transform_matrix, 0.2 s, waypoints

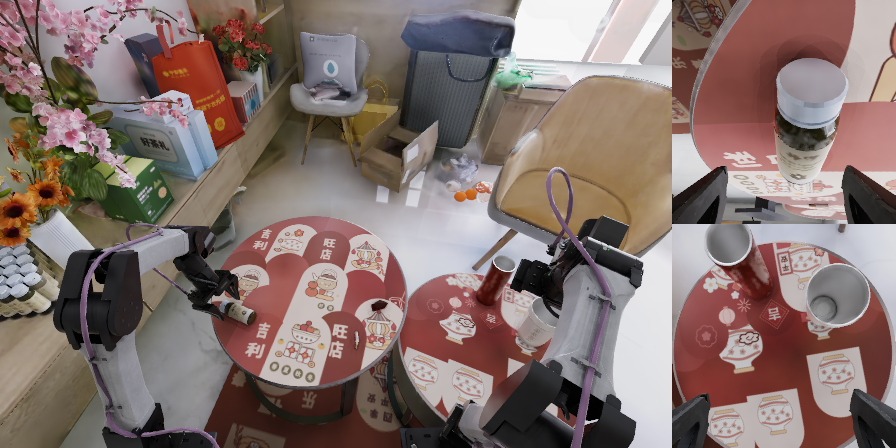R 237 -499 242, 35 -24 -91, -56 -83 0, 80. L 315 226 60, -22 -38 -90, 91 -41 -5, 62. Camera -98 -53 813, 69 -2 -72, -2 -100 1
right matrix: 0.750 -0.561 0.350 0.237 -0.507 -0.828 -0.241 -0.499 0.425 0.003 -0.905 0.242; gripper: 0.080
left matrix: 0.352 0.910 -0.218 0.315 0.830 -0.411 -0.377 0.226 -0.433 -0.048 -0.900 0.060; gripper: 0.062

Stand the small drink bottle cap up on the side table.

right gripper: 0.079
left matrix: 0.340 0.924 -0.173 0.321 0.840 -0.381 -0.385 0.212 -0.422 -0.014 -0.906 0.035
